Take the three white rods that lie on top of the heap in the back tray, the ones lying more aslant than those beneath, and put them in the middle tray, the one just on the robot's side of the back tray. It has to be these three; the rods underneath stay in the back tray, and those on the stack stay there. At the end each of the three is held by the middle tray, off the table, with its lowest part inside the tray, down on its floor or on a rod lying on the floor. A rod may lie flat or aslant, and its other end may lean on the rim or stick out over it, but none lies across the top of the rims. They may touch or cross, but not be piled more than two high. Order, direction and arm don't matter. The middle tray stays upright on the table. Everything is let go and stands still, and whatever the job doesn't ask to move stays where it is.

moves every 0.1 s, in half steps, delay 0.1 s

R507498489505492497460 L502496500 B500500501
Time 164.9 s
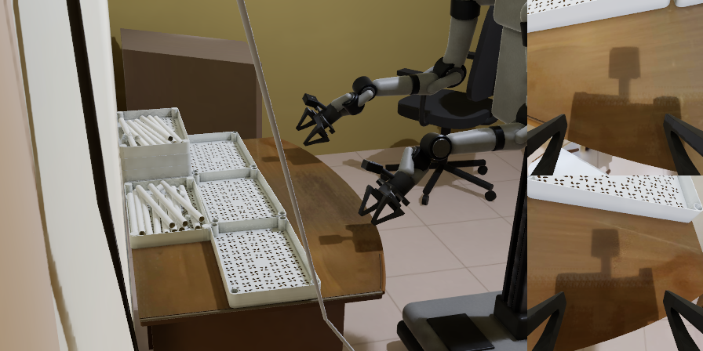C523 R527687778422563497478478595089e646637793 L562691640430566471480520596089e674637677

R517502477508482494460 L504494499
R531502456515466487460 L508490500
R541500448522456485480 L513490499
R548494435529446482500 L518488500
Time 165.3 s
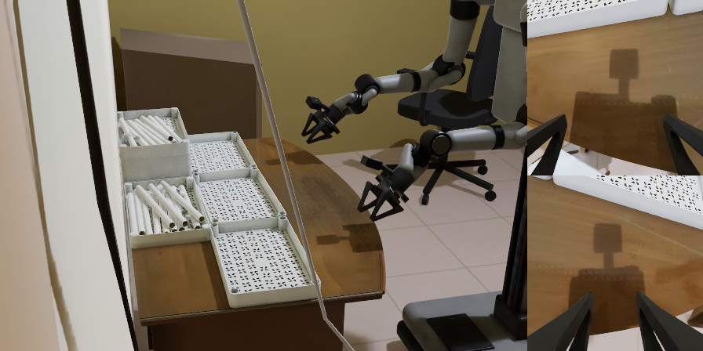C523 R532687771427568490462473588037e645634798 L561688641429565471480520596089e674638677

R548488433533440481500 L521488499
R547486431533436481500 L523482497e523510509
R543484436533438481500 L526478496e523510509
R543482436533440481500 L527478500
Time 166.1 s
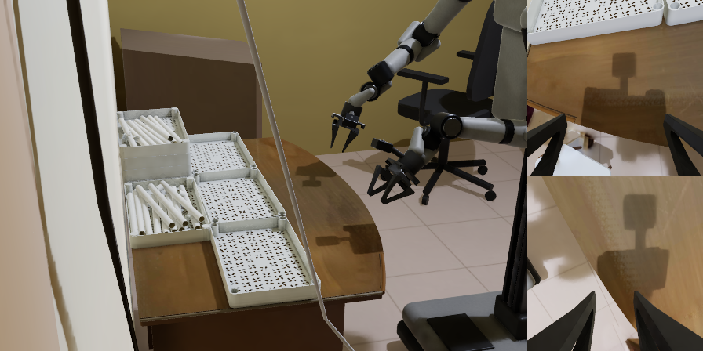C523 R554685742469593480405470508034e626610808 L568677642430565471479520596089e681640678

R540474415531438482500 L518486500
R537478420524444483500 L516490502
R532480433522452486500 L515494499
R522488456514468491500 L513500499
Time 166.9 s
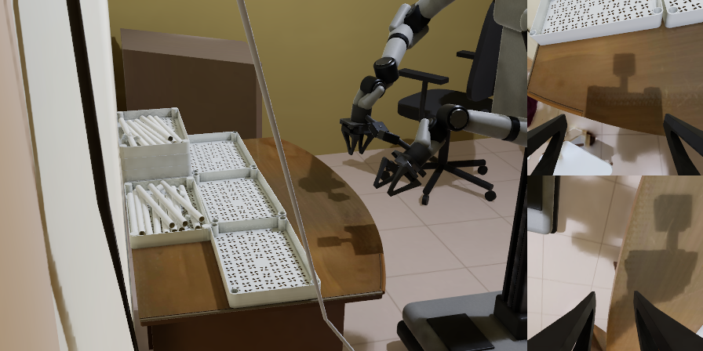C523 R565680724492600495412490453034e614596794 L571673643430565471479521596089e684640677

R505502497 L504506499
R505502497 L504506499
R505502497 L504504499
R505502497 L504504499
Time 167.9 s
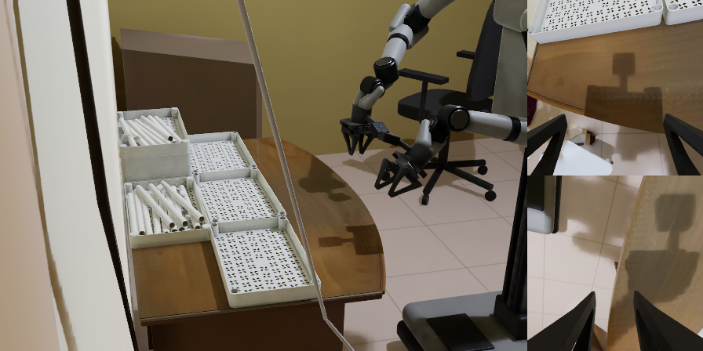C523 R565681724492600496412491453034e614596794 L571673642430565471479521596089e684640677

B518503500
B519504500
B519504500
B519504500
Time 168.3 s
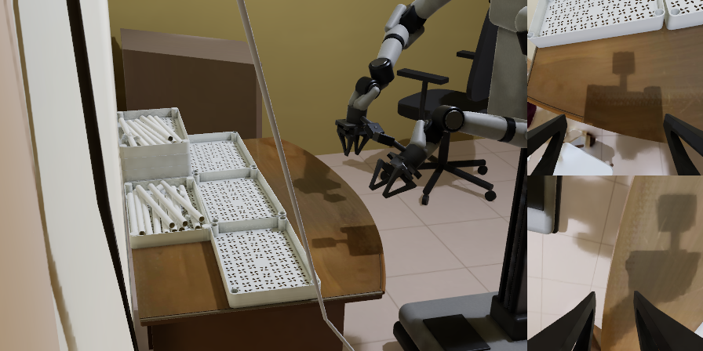C523 R561681722492600496412491453034e610596793 L567673641430565471479521596089e680640675

B519504500
B519504500
B519504500
B519504500
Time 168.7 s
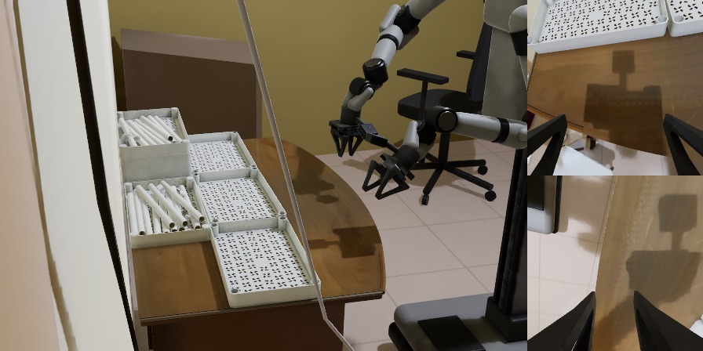C523 R557681721492600496412491453034e606596791 L563673639430565471479521596089e676640674

B519504500
B519504500
B519505500
B519505500
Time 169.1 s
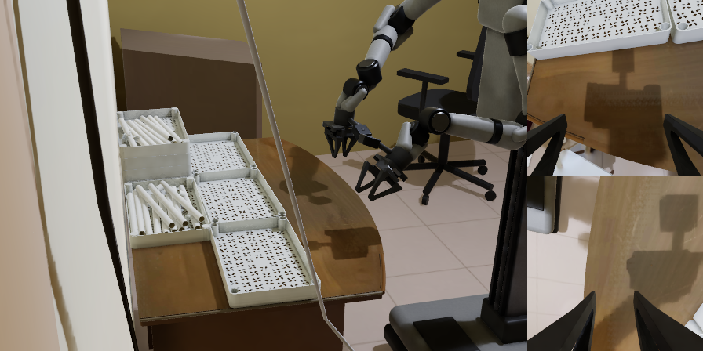C523 R551681718492600496412491453034e600596789 L557673637430565471479521596089e671640671

B519505500
B519504500
B519504500
B520504500
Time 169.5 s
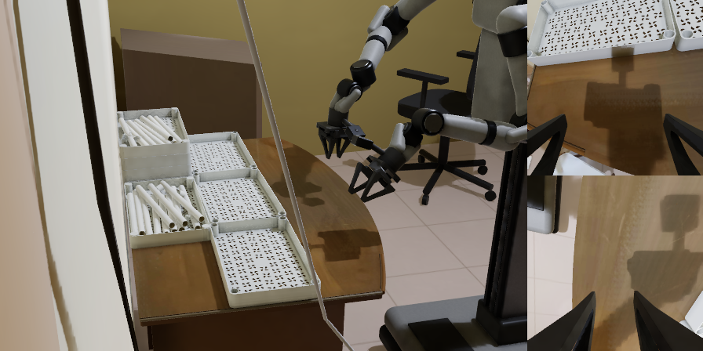C523 R547681717492600496412491453034e596596787 L553673635430565471479521596089e667640670

B520504500
B520504500
B519504500
B519504500
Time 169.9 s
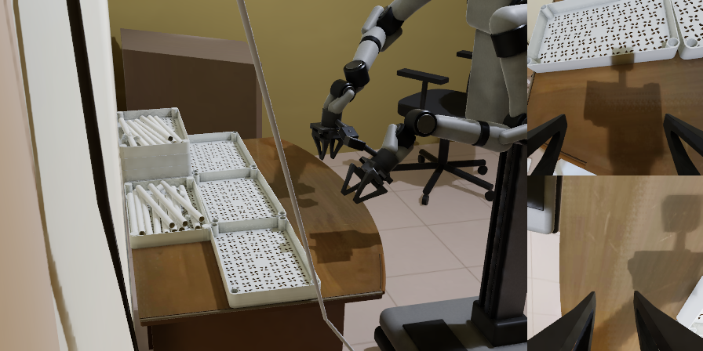C523 R543681715492600496412491453034e592596785 L549673633430565471479521596089e662640668

B519504500
B519504500
B519504500
B519505500
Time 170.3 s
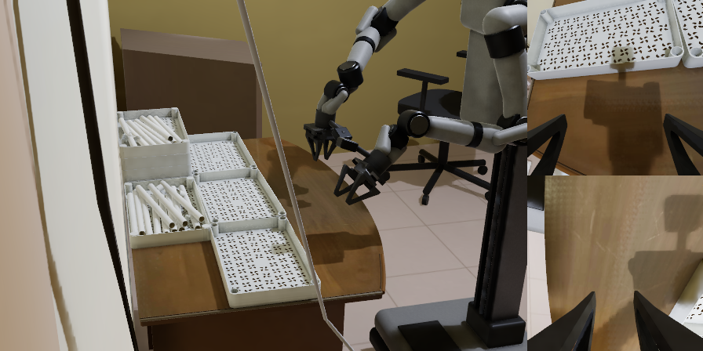C523 R538681713492600496412491453034e587596783 L544673632430565471479521596089e657640666

B519505500
B519505500
B519504500
B519504500
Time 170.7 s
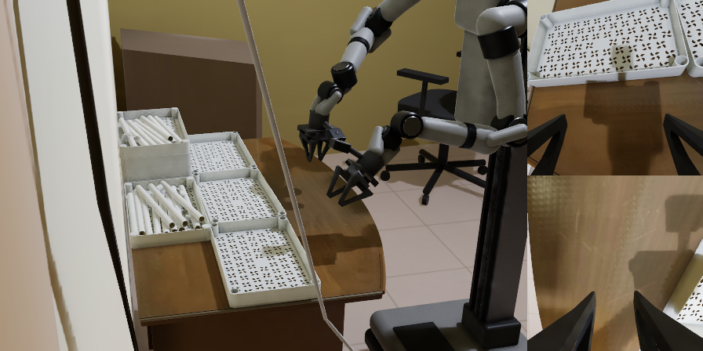C523 R534681711492600496412491453034e582596781 L540673630430565471479521596089e653640664

B519504500
B519504500
B520504500
B520504500
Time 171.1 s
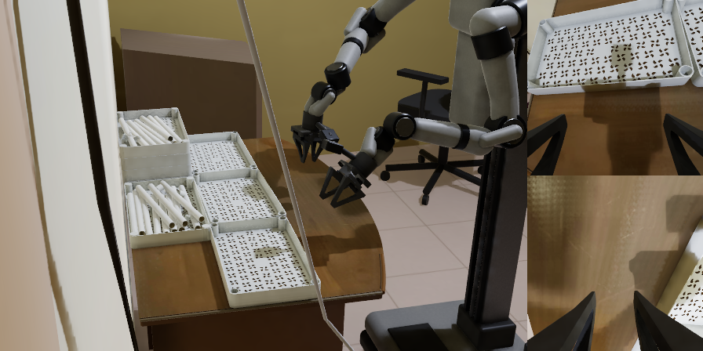C523 R529681709492600496412491453034e578596779 L535673628430565471479520596089e648640662

B520504500
B519504500
B519504500
B519505500
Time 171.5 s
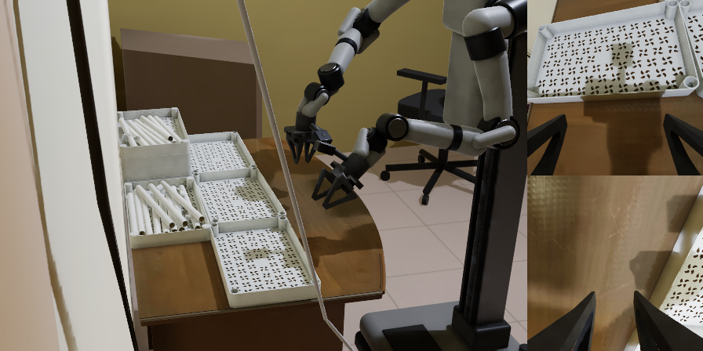C523 R524681707492600496412491453034e572596777 L530673626430565471479520596089e643640660

B519505501
B519505500
B519504500
B519504500
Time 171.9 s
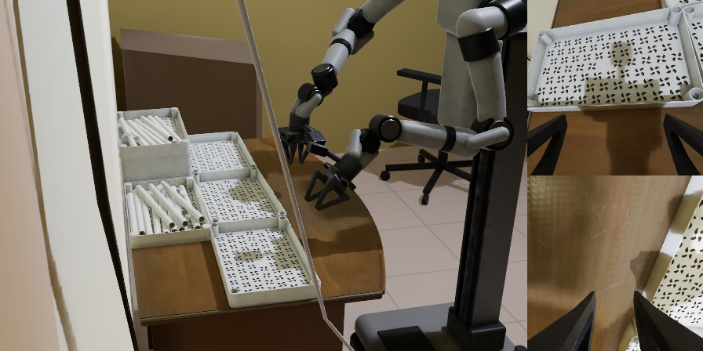C523 R520681705492600496412491453034e569596775 L526673624430565471479520596089e639640658

B519504500
B519504500
B519504500
B519504500
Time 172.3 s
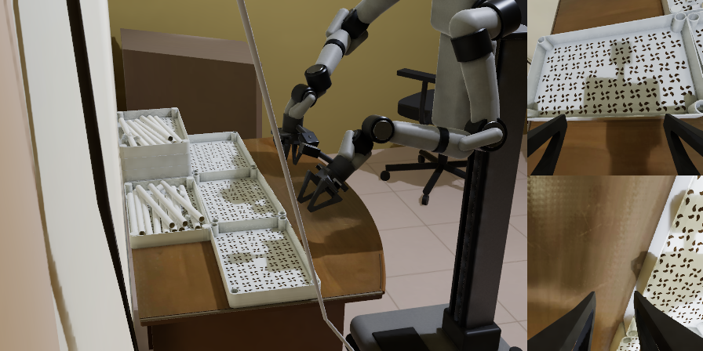C523 R515681703492600496412491453034e564596774 L521673622430565471479520596089e634640656

B519504500
B520504500
B520504500
B520504500
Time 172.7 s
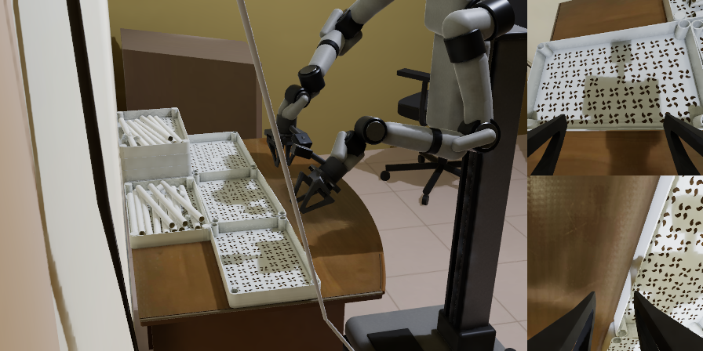C523 R510681702492600496412491453034e559596772 L516673620430565471479520596089e630640655

B519505500
B519505500
B519505500
B519504500
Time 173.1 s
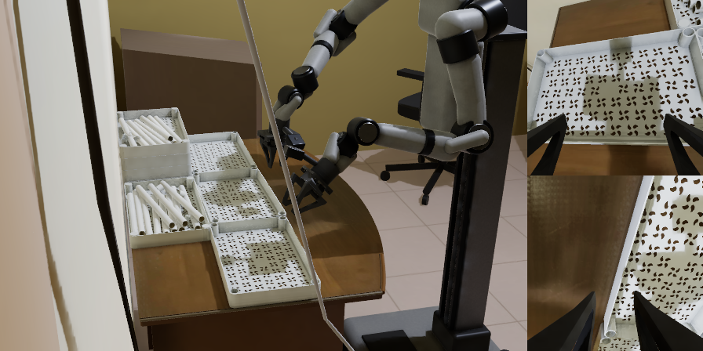C523 R506681700492600496412491453034e555596770 L512673618430565471479520596089e625640653

B519504500
B519504500
B519504500
B519504500
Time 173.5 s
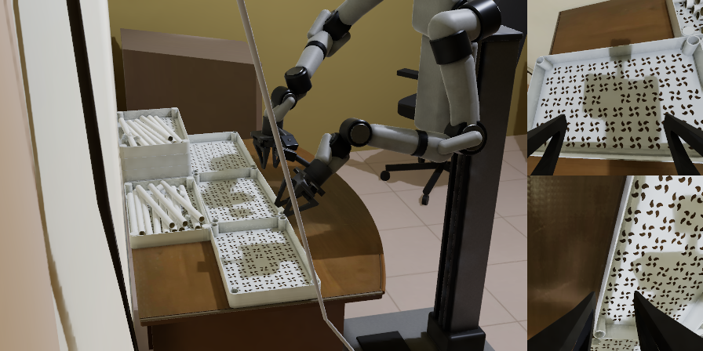C523 R501681698492600496412491453034e550596768 L507673616430565471479520596089e620640651

B519504500
B519504500
B519504500
B519504500
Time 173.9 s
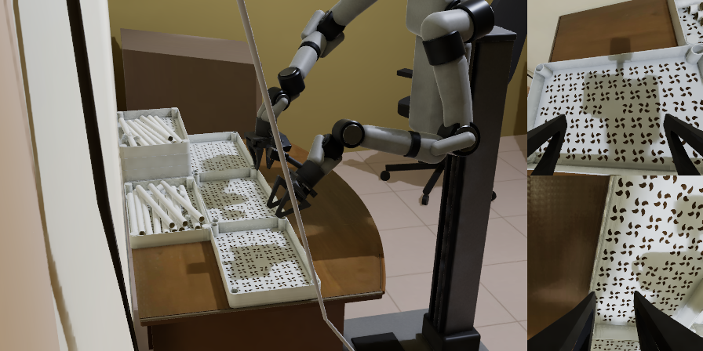C523 R497681696492600496412491453034e545596766 L502673615430565471479520596089e616640649

B519504500
B519505500
B519505500
B520505500
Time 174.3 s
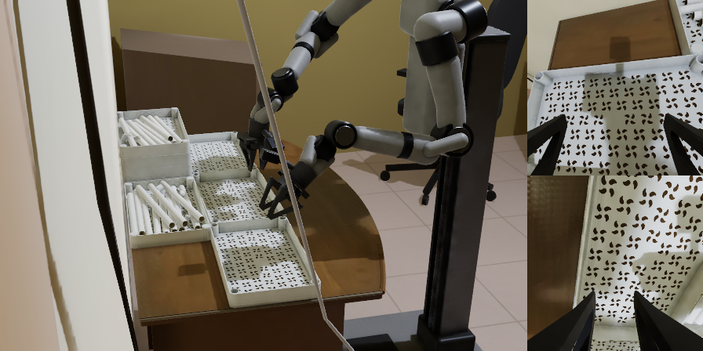C523 R492681694492600496412491453034e541596764 L498673613430565471479520596089e611640647

B520504500
B520504500
B519504500
B519504500
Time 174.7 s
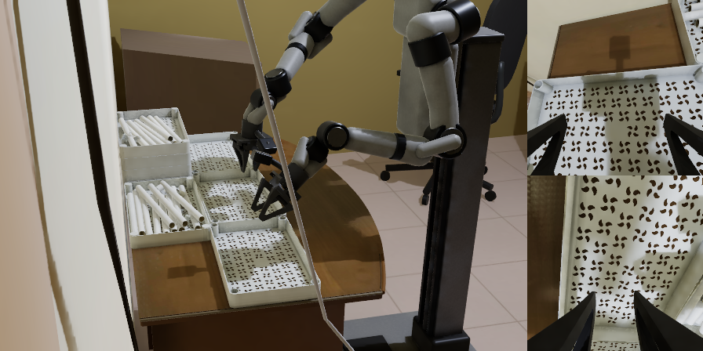C523 R487681692492600496412491453034e536596762 L493673611430565471479520596089e606640645

B519504500
B519504500
B519504500
B519504500
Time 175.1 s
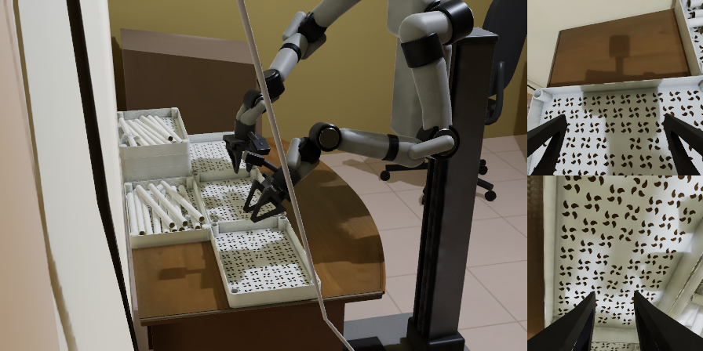C523 R483681690492600496412491453034e531596760 L489673609430565471479520596089e602640643

B519504500
B519504500
B519505500
B519505500
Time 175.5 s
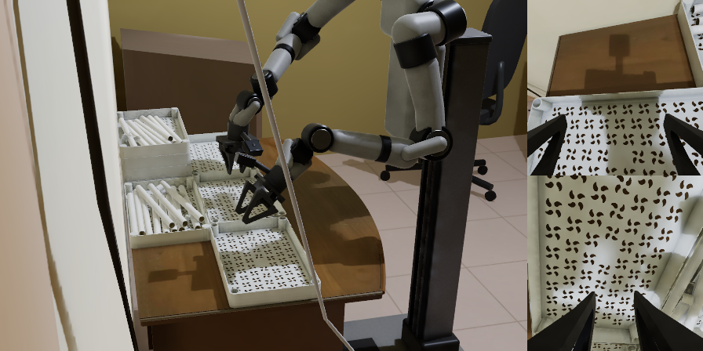C523 R478681688492600496412491453034e527596758 L484673607430565471479520596089e597640641

B519505500
B520504500
B520504500
B520504500
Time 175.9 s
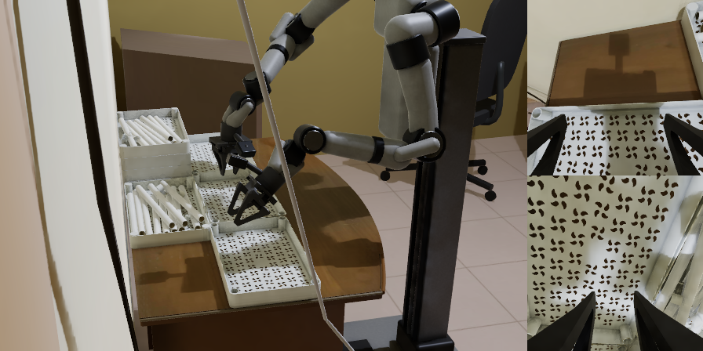C523 R473681686492600496412491453034e522596756 L479673605430565471479520596089e593640639

B519504500
B519504500
B519504500
B519504500
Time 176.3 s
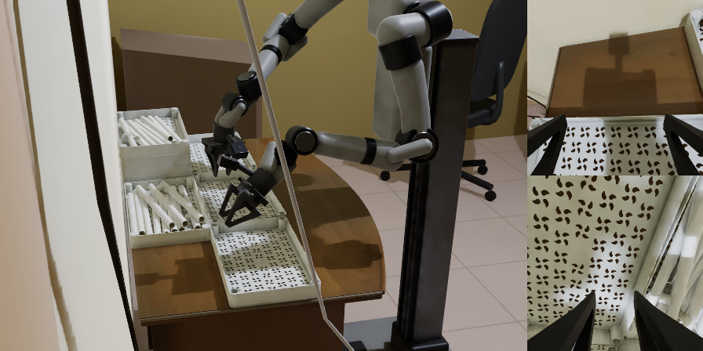C523 R469681684492600496412491453034e518596754 L475673603430565471479520596089e588640637

B519504500
B519504500
B519504500
B519505500
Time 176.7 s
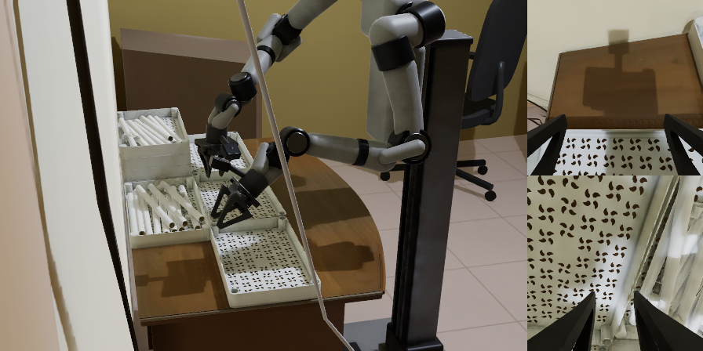C523 R464681683492600496412491453034e513596753 L470673601430565471479520596089e583640635

B519505500
B519505500
B519504500
B519504500
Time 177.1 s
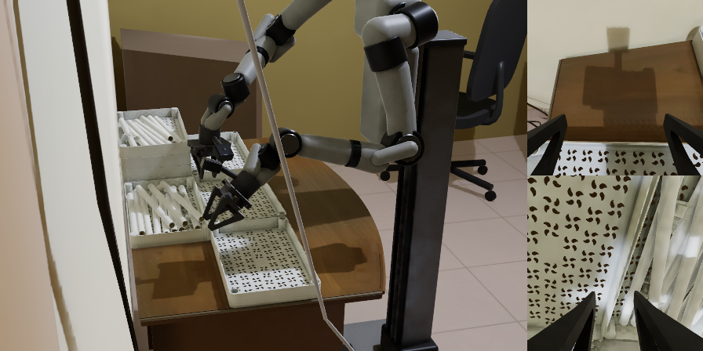C523 R459681680492600496412491453034e508596750 L465673599430565471479520596089e578640633

B520504500
B520504500
B520504500
B519504500
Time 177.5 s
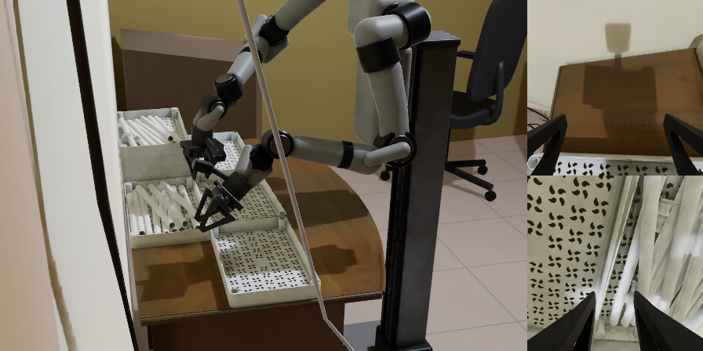C523 R455681679492600496412491453034e504596749 L461673597430565471479520596089e574640632

B519504500
B519504500
B519504500
B519504500
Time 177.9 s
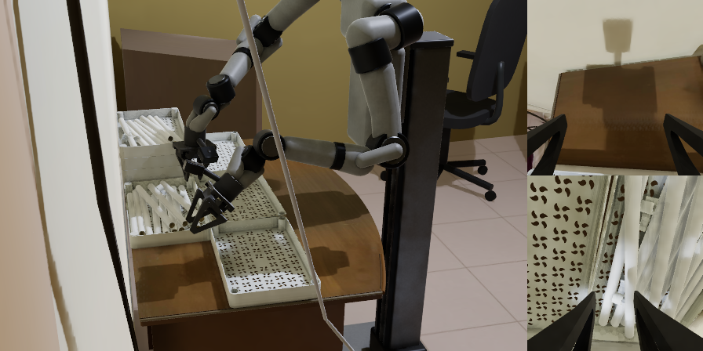C523 R450681677492600496412491453034e499596747 L456673595430565471479520596089e569640630

B519505500
B514504500
B509503500
B505502500
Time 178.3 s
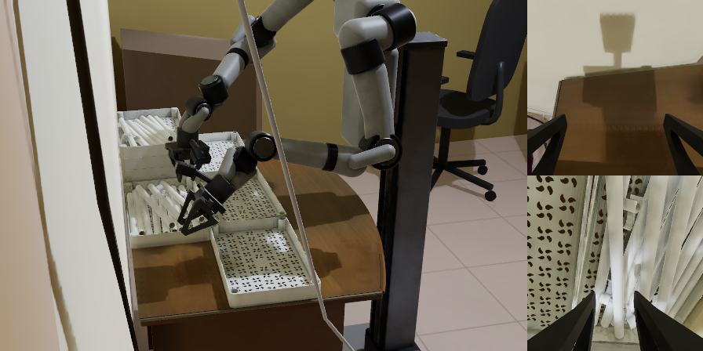C523 R446681675492600496412491453034e495596745 L452673594430565471479520596089e565640628

hold
hold
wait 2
R491514512500498502500
R482530525
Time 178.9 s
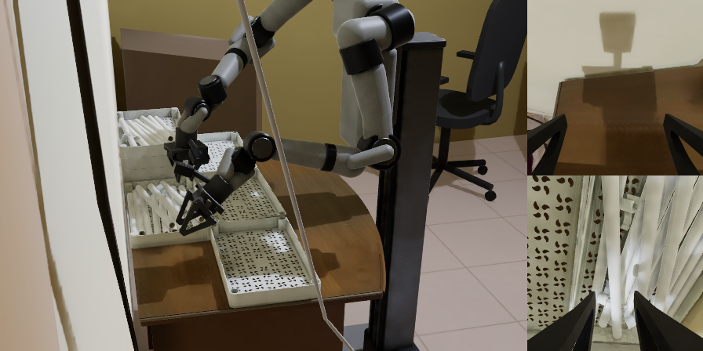C523 R445681675492600496413491452034e494596745 L451673593430565471479520596089e565640628

R478552526502498502500
R485572521502498500500
R499552506
R505534489
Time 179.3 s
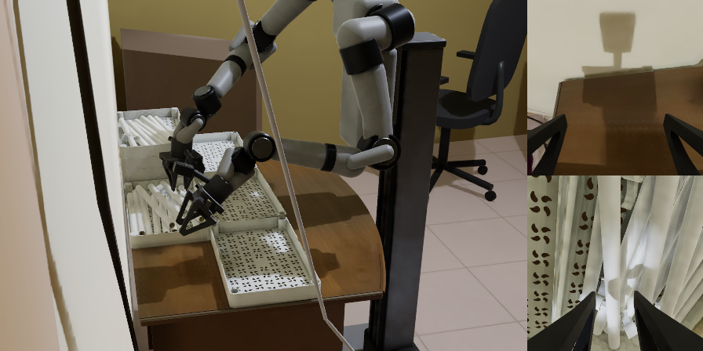C523 R442691680492600497414491451034e495599744 L451673593430565471480520596089e565640628

R497528487
R491522494
R500520498
R503514497
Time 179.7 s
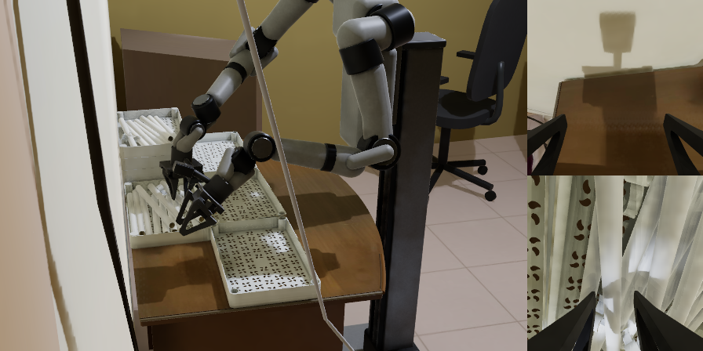C523 R441696679492600496414491450034e496603741 L451673593430565471480520596089e565640628

R499508496
R497502497500500500476
R497502497500500500476
R498500498500500500487
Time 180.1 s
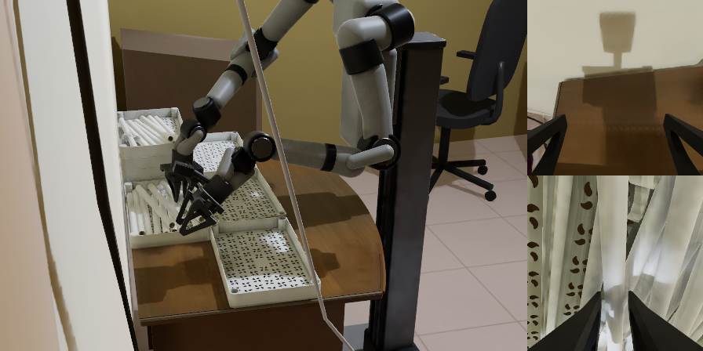C523 R441697678492600496414491450016e496603740 L451673593430565471480520596089e565640628

hold
R498500500500500502495
R498500500500500502495
R500490500500500500505
R500480498
R500458498
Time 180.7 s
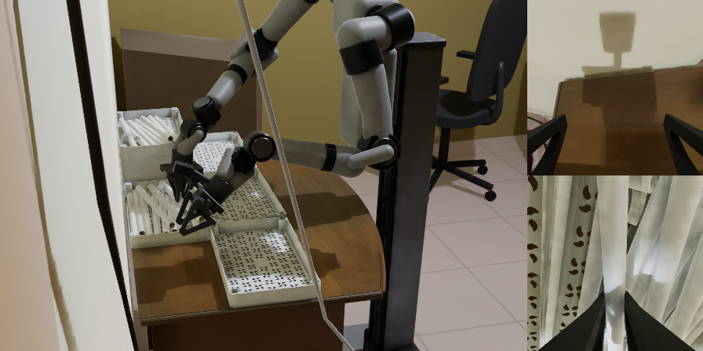C523 R442696677492600496414490449016e496603740 L451673593430565471480520596089e565640628

R499444506
R494448507
R494462507
R502486509
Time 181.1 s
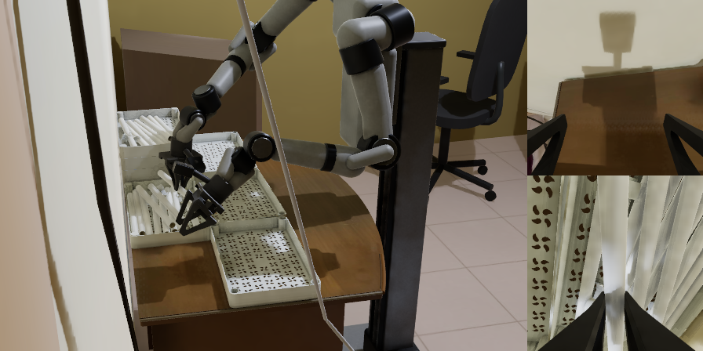C523 R441687677491599495415490449016e495599743 L451673593430565471480520596089e565640628

R505498507
R503500505
R503500503
hold
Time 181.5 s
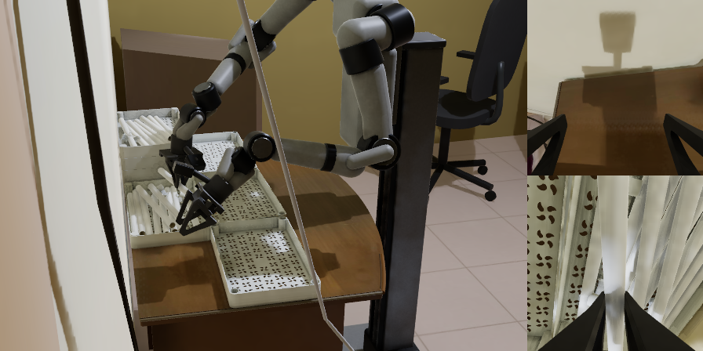C523 R442686678492600495414490449016e495598744 L451673593430565471480520596089e565640628

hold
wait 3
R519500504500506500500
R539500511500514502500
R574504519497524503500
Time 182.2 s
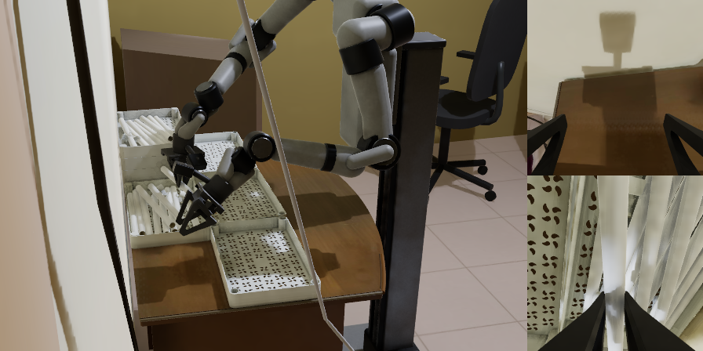C523 R444686678491600496413490452016e495598746 L451673593430565471480520596089e565640628

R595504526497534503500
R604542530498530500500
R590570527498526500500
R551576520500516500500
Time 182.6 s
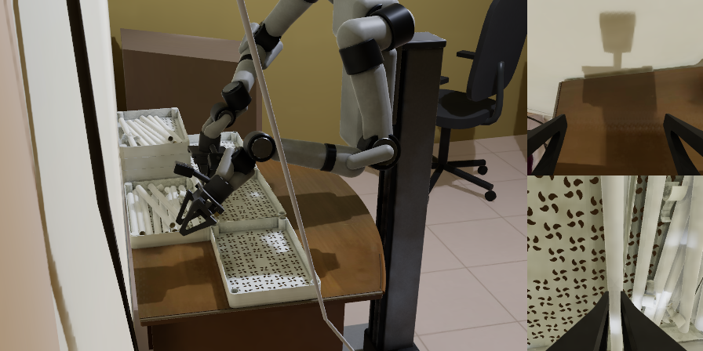C523 R461690683486599497405486473010e500603752 L451673593430565471480520596089e565640628

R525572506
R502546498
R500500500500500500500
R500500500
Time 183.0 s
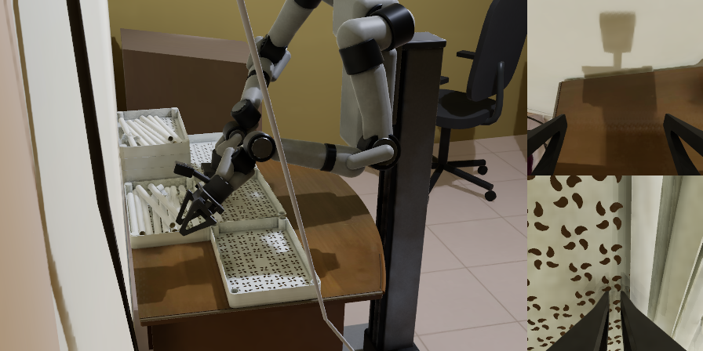C523 R467700686489599499404489476010e504610752 L451673593430565471480520596089e565640628

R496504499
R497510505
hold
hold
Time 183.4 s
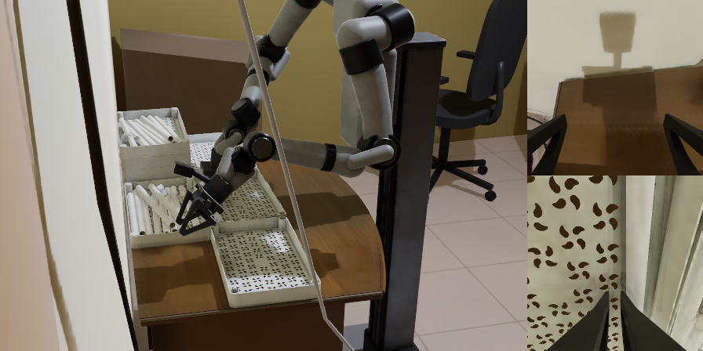C523 R466699686489599499404489476010e504609752 L451673593430565471480520596089e565640628

hold
R500488498500500500515
R502474498500500500515
R497446495495496511509
R491428494493492521500
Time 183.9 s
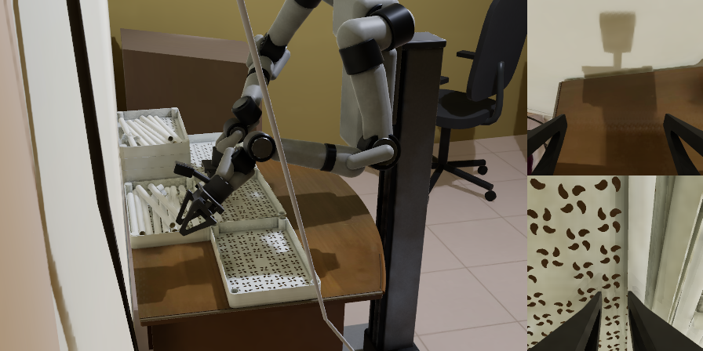C523 R467697685488599497404488475024e504608753 L451673593430565471480520596089e565640628

R482464496496494519500
R478510499497498512500
R485520501
R498508498
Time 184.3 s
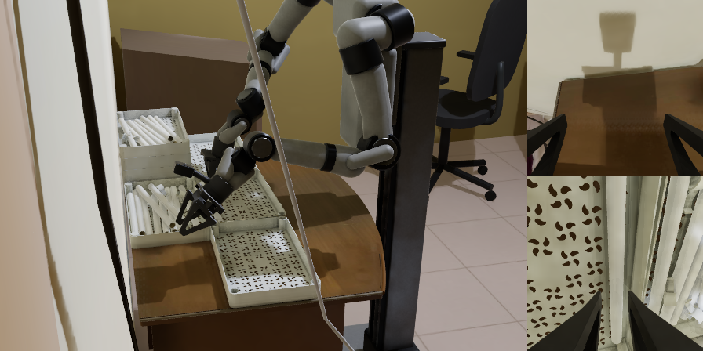C523 R464692685478597495406478473024e504606756 L451673593430565471480520596089e565640628

R498498491
R495496493
R495496493
R495496495
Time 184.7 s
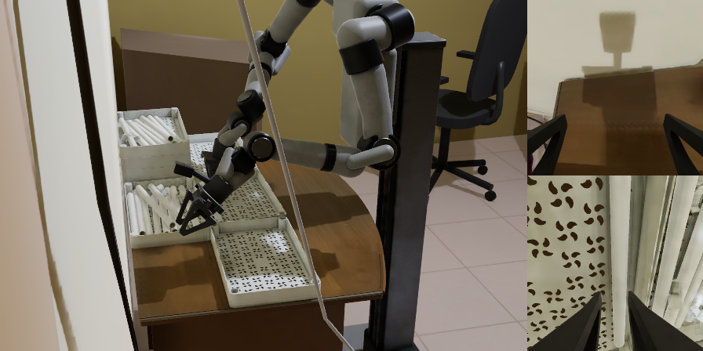C523 R464692685479598495406478473024e504607756 L451673593430565471480520596089e565640628

R497496495
R497498497
hold
hold
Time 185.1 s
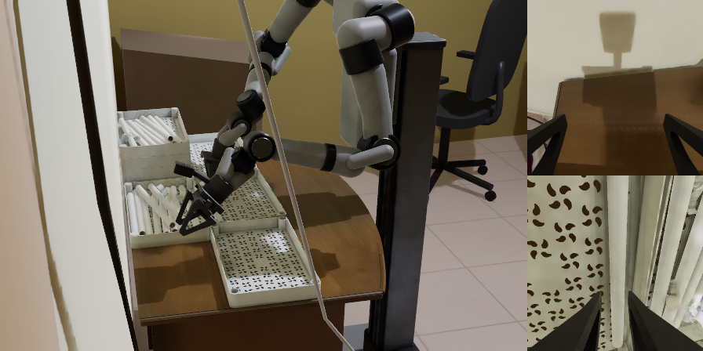C523 R464692684478597494406477473024e504607756 L451673593430565471480520596089e565640628

hold
hold
R493518494
R486538491502498500500
R489544493
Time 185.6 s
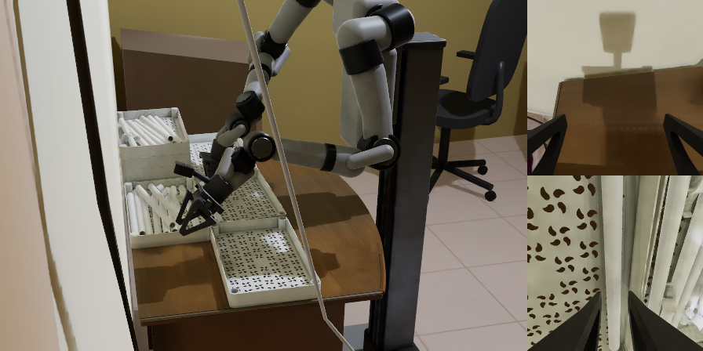C523 R462694683477597494407476472024e504607755 L451673593430565471480520596089e565640628

R499538496
R501524496
R498518500
R500512502
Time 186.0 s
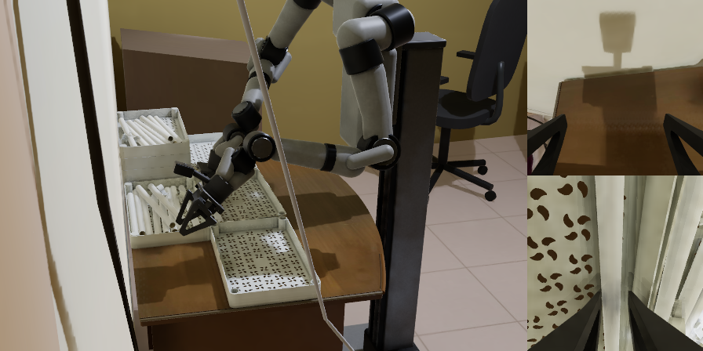C523 R461700682478597494407477472024e505611752 L451673593430565471480520596089e565640628

R500510502
R502506502500500500487
R502506502500500500487
R503504503500500500492
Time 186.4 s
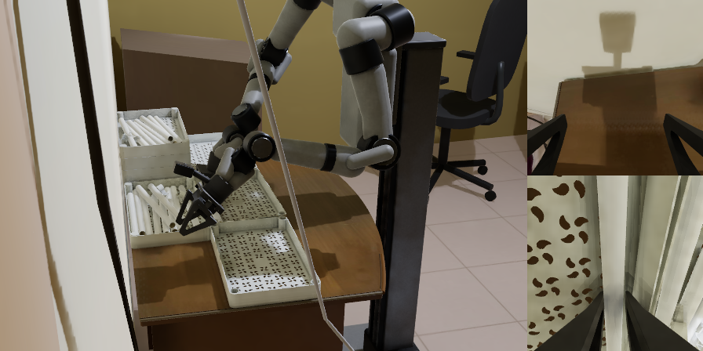C523 R461701682477597494407476472015e505611751 L451673593430565471480520596089e565640628

R503504503
R503504503
R503504505
R503492503500502498506
R504480501
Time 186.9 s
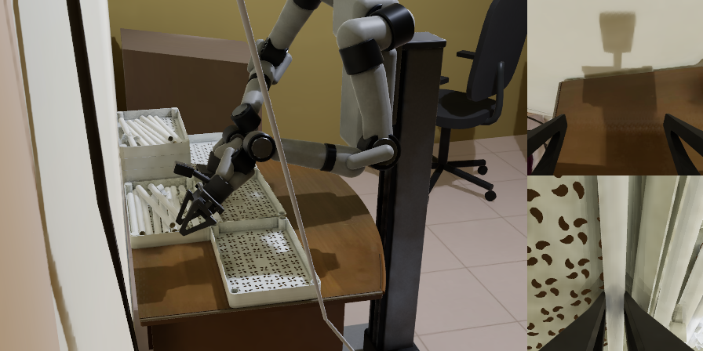C523 R461701682477597494407476472015e505611751 L451673593430565471480520596089e565640628

R502470500
R501468506
R499478506
R501492506
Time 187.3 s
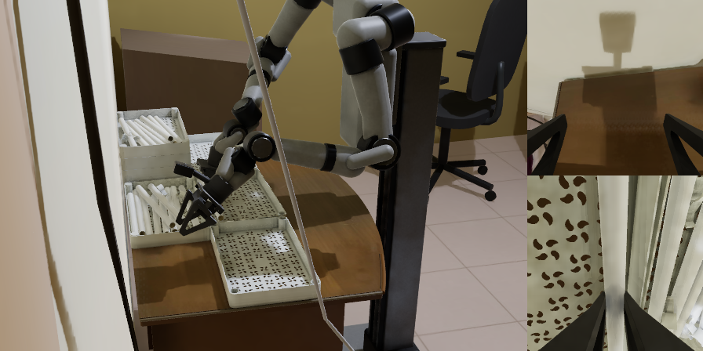C523 R461696681477597493407476472015e504610753 L451673593430565471480520596089e565640628

R505502507
R505502505
R505500503
R505500503
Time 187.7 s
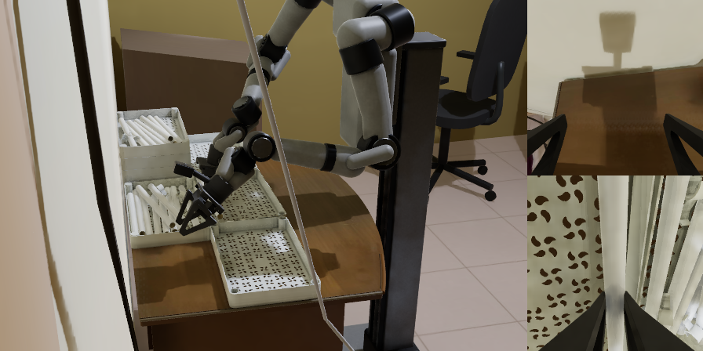C523 R461696681477597493407476472015e504609753 L451673593430565471480520596089e565640628

hold
hold
hold
hold
